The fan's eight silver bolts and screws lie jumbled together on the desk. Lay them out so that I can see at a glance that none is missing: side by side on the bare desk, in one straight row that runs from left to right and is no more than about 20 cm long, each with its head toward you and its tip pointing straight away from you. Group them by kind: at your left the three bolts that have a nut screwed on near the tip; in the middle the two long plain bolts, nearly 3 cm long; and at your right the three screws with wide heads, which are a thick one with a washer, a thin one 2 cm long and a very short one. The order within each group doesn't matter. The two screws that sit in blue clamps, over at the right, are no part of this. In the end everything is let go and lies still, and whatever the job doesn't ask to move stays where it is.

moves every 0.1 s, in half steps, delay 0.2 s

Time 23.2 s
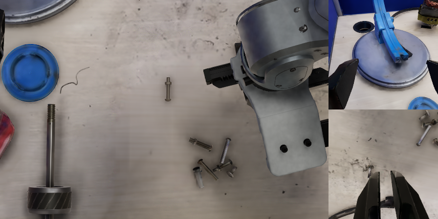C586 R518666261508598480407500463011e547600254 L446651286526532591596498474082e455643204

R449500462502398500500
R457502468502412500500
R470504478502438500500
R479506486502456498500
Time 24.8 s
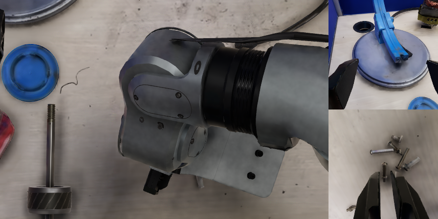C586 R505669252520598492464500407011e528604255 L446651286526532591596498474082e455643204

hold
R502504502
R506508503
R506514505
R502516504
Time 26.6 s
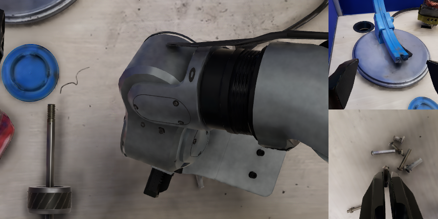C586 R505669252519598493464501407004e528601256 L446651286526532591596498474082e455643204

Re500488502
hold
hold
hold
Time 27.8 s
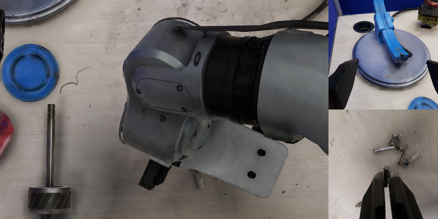C586 R505666254518598489448500415004e529598256 L446651286526532591596498474082e455643204

R489498535500592500497
R487498537500592500497
R487498537500592500497
R489504533500584500497
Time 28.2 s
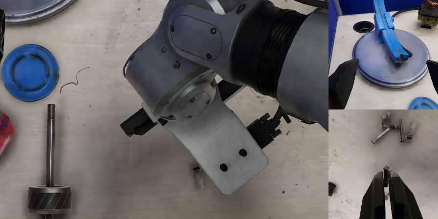C586 R503666259511598482415500447004e531597257 L446651286526532591596498474082e455643204

R490510529500574500497
R492514521500554500497
R495516516500538500497e510522495
R497518510500520500497e504524496
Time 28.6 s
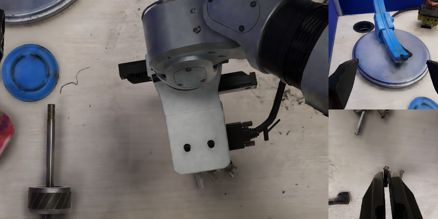C586 R502667263502598479400500491004e534598257 L446651286526532591596498474082e455643204

R495518510502510502497
R497514510
R497514506
R496508504
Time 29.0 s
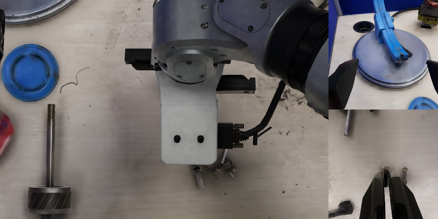C586 R502671264500598479400501504004e535602256 L446651286525532591596498474082e455643204

R496504502
R498500502500500500514
R498500500500500500507
hold
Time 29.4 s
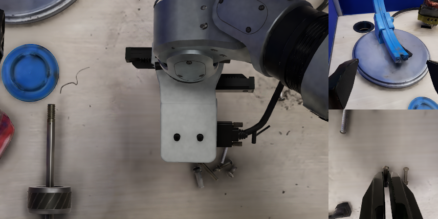C586 R501672265499598479400500504006e535603256 L446651286525532591596498474082e455643204

hold
hold
hold
hold
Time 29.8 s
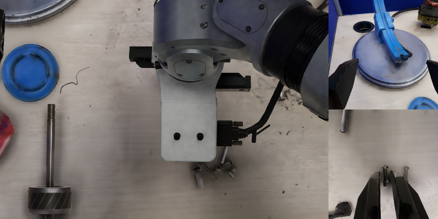C586 R501672265500598479400500504011e535603256 L446651286525532591596498474082e455643204

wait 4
R498492500
R498484500
R498474500
R500468502
R504472474494492501500
R507478445488482501500
R510484407480470500500
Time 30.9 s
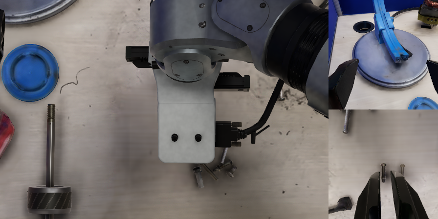C586 R501669264500598479400500503011e536601256 L446651286525532591596498474082e455643204

R514490382476462498500
R515496390478466496500
R516500410482472496500e510520495
R512510451490486495500e505524494
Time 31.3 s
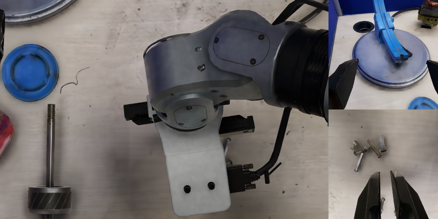C586 R502667249504595469401499486011e539600256 L446651286525532591596498474082e455643204

R504514480496492498500
R500510502
R502504504
hold
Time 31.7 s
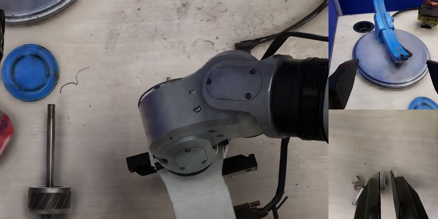C586 R504668240509593463403500477011e539603255 L446651286525532591596498474082e455643204

hold
hold
R500502502500498500500
R498504504500494500500
R498508504
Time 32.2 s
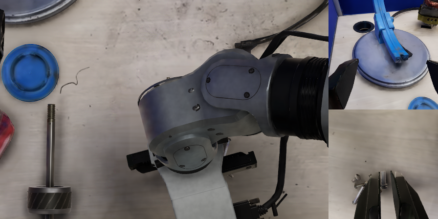C586 R504669240509593464403500476011e539604255 L446651286525532591596498474082e455643204

R500510504
R502514502
R502514500
R502514500
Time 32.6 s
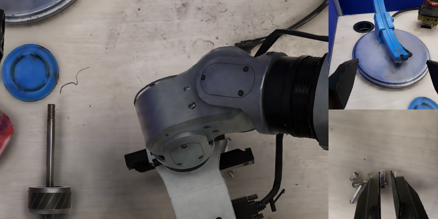C586 R503670241510593464403500474011e538604255 L446651286525532591596498474082e455643204

R502512500
R502512500
R504510498
R504506496
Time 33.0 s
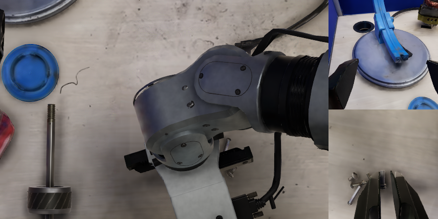C586 R503672241510593464404500474011e537605255 L446651286525532591596498474082e455643204

R504504496
R504504496
R504502496
R504502496
R504504496
R504504496500500500489
R504504496500500500489
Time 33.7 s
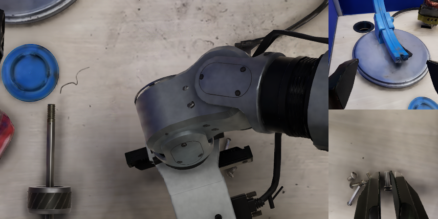C586 R503672242510593464403500474011e537605255 L446651286525532591596498474082e455643204

R506502498500500498495
R504502498
R504502498498500498495
R504494498
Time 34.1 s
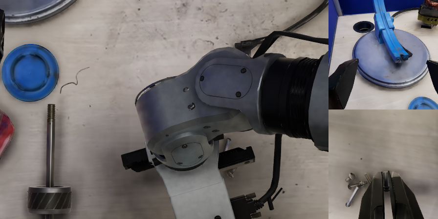C586 R503672241509593464403499474005e538605255 L446651286525532591596498474082e455643204

R504486500
R504476498
R498466500
R494474501
R490484501
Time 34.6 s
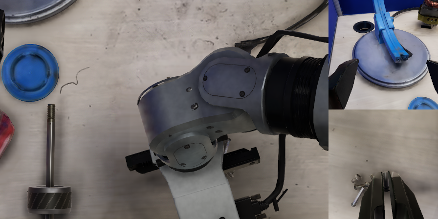C586 R505670241511593464404501474005e538605255 L446651286525532591596498474082e455643204

R492492503
R492492503
R492492503
R492492503
R494494502
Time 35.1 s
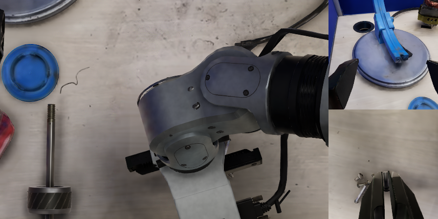C586 R505668241511593464403501474005e539603255 L446651286525532591596498474082e455643204

R496496500
hold
hold
hold
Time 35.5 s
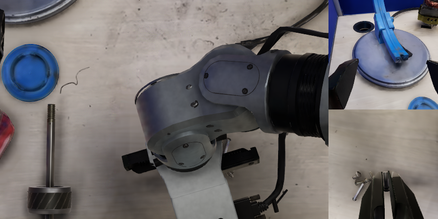C586 R504668241510593464403500474005e539603255 L446651286525532591596498474082e455643204

hold
R507494507502520500496
R515488513502542500496
R524488518500570500496
R523490516498584502496
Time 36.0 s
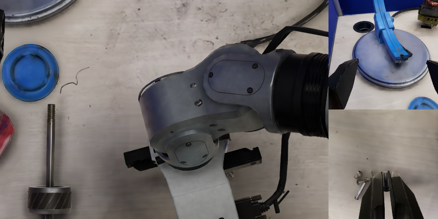C586 R505667242508593464402501481005e541602255 L446651286525532591596498474082e455643204

R526492520498594502496
R526494522500596502496
R526498522500596500496e571506456
R528500524500596500496e564510452
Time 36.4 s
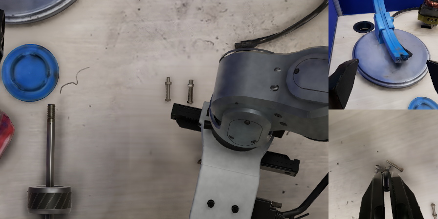C586 R510665246489593465405501531005e555600251 L446651286525532591596498474082e455643204

R526498528502596502496
R527496532504596500496
R528498528502596500496
R530500528500596500496
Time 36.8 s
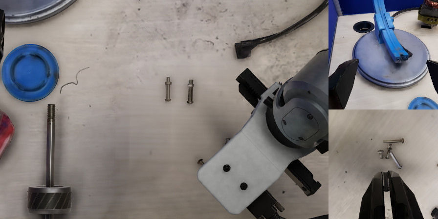C586 R516665250471593477439501579005e566600243 L446651286525532591596498474082e455643204

R532500527497598512496
R532500527496596526496
R533496531497598532496e540512422
R525492538501596536496e532510427
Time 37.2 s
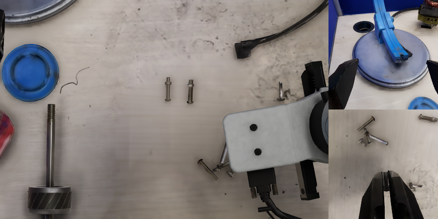C586 R521665254460592496494502600005e572600235 L446651286525532591596498474082e455643204

R528490544502598524496
R532488547501598514496
R531494537495598508496
R534500527491598507496
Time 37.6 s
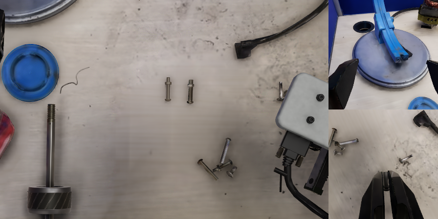C586 R527665260451583526556508582005e578602223 L446651286525532591596498474082e455643204

R534504525487596493496
R532506525482596479496
R530512518476584476496e474562524
R535518509472576476496e461588509
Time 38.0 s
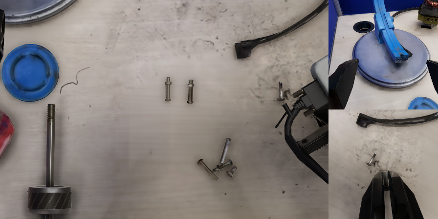C586 R532665265469585543589510544005e577605221 L446651286525532591596498474082e455643204

R533518507478556482496
R529514508487540487496
R531510507495522488496
R520512502497510492496e485522491
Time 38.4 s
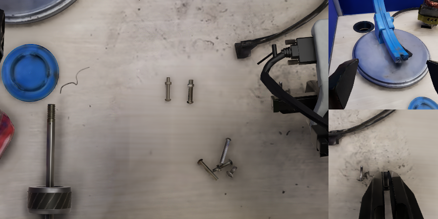C586 R534668268497592538600503502005e570620223 L446651286525532591596498474082e455643204

R510512495e489516491
R508508495
R512504497
R510504497
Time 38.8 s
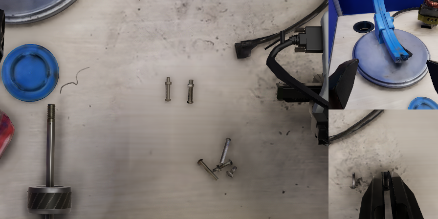C586 R535669269499593537600502498005e567624222 L446651286525532591596498474082e455643204

R508506495
R508506495
R506504498
hold
hold
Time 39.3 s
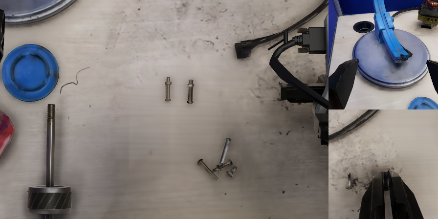C586 R536669268501593537600500497005e567624222 L446651286525532591596498474082e455643204

R504506498
R506512498
R506514498
R502514500
R500510498
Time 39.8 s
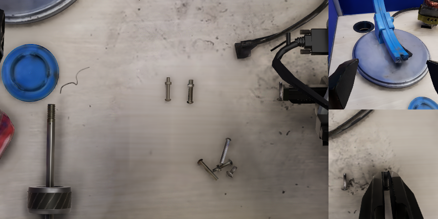C586 R538670268502593537600499497005e567624221 L446651286525532591596498474082e455643204

R498506498e487516493
R494504497498498502514e487516493
R498500502500500500506
hold
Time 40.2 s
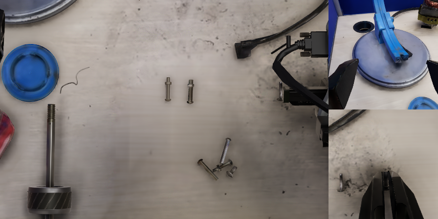C586 R537672268501593537600500497007e567625220 L446651286525532591596498474082e455643204

hold
hold
hold
hold
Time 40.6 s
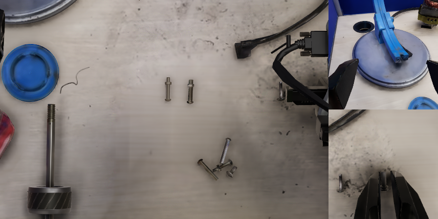C586 R538672268502593536600499497011e566626220 L446651286525532591596498474082e455643204

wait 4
R500492500
R500484500
R498476498
R496470496
R489474493509474507500
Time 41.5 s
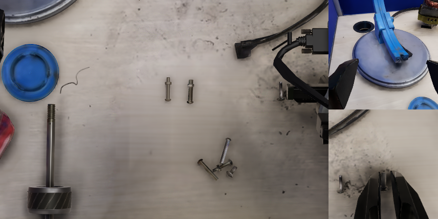C586 R538671268503593537600498496011e566626220 L446651286525532591596498474082e455643204

R483476489515452515500
R481482484524422522500
R470484480527404530500
R474488480522392518500
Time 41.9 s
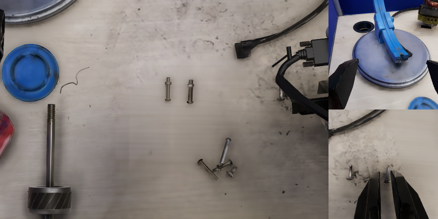C586 R536667267489591541599505514011e568624218 L446651286525532591596498474082e455643204

R470488482519388506500
R460496475514384499500
R459504467512386495500
R465510465504386478500
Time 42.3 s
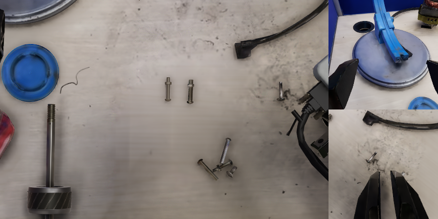C586 R531664264456583534571509570011e575615216 L446651286525532591596498474082e455643204

R469512463501386462500
R477516462501388460500
R480520456499390464500e469500559
R482518457498390478500e470508547
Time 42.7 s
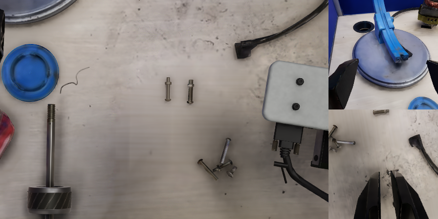C586 R523662262452588507510498599011e574609227 L446651286525532591596498474082e455643204

R479512466501388488500
R482510471499388494500
R478508472500386496500
R480508472498386496500
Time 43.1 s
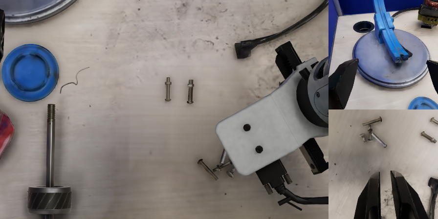C586 R517664255469592478439498579011e567609238 L446651286525532591596498474082e455643204

R482506473500386496500
R482506473500388496500
R482506475500388496500e418488549
R482508475500388496500e409484544
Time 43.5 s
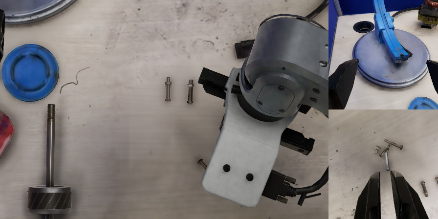C586 R512664251487593465405498530011e557610246 L446651286525532591596498474082e455643204

R484510475499390494500
R488514477498402494500
R491512485500414496500
R498512494500440496500
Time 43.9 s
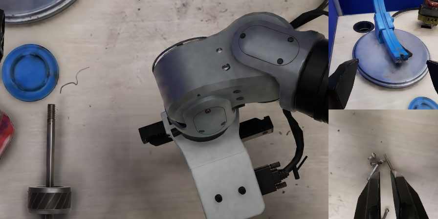C586 R506665246514593466410498456011e540609253 L446651286525532591596498474082e455643204

R500510498502458496500e454484504
R504514502502480496500e470482505
R506520501502490496500
R508518499
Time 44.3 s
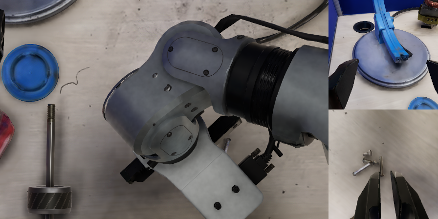C586 R504667246524593472426499433011e531609254 L446651286525532591596498474082e455643204

R506508501
R504502502
R504502502
R504502502
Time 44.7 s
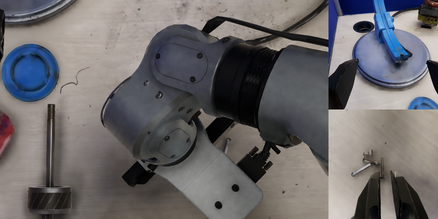C586 R505669245526593474428500431011e529608254 L446651286525532591596498474082e455643204

R504500502
hold
hold
hold
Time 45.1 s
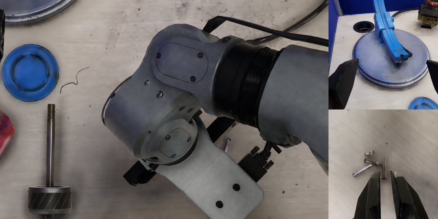C586 R505669246526593474428501431011e529608254 L446651286525532591596498474082e455643204

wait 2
R502502498498498500500
R506504498500494500500
R504508498
R504512498
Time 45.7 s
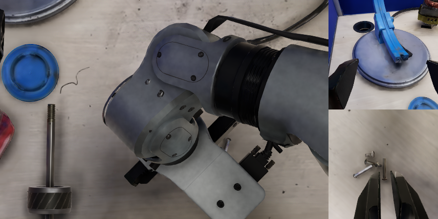C586 R506669246526593473428500431011e529608254 L446651286525532591596498474082e455643204

R500512498e494498501
R500514500e492498501
R502512502
R502512502
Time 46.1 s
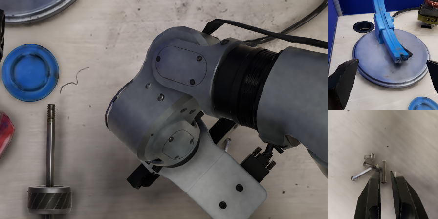C586 R506671245526593473429500429011e529608254 L446651286525532591596498474082e455643204

R500508500
R500506500
hold
hold
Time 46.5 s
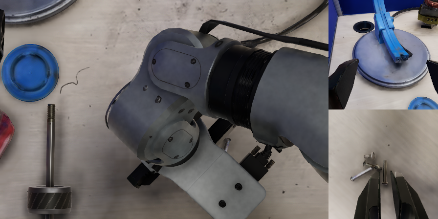C586 R506672245527593474429500429011e528608254 L446651286525532591596498474082e455643204

hold
hold
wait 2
R502502498500500500489
R502502498500500500489
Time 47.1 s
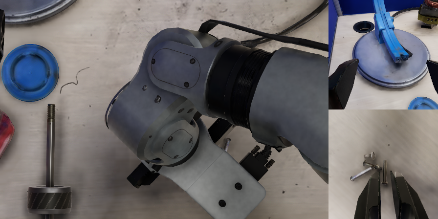C586 R506672245527593474429500429011e528608254 L446651286525532591596498474082e455643204

R504502500
hold
hold
R502494500
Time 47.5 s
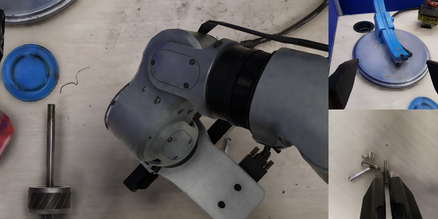C586 R505672245526593473429500429003e528608254 L446651286525532591596498474082e455643204

R502486502
R502476502
R498470498
R498478496
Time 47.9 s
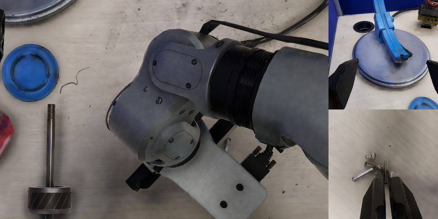C586 R506671245527593474429501429003e528608254 L446651286525532591596498474082e455643204

R498488496
R498494498
R498494500
R498496500
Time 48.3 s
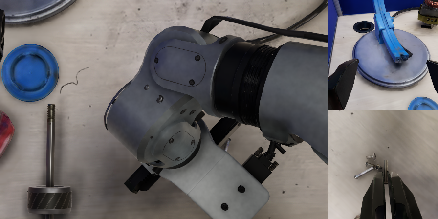C586 R506668245527593474429501429003e529606255 L446651286525532591596498474082e455643204

R498496500
R498496500
hold
hold
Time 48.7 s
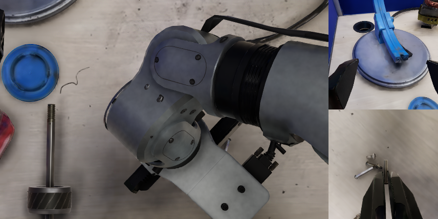C586 R506668245527593474429500429003e529605255 L446651286525532591596498474082e455643204

hold
hold
R502494506500522500497
R505488510500540500497
R507488511500568500497
